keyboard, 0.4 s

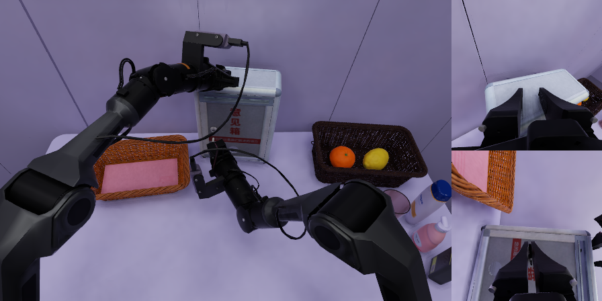R -32 572 472, -44 10 89, -11 -99 6, 4. L -8 411 573, 50 45 74, 86 -17 -48, 29. Camera 709, 1 78 63, 100 -1 0

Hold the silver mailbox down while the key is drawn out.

R> r1 w1 x4
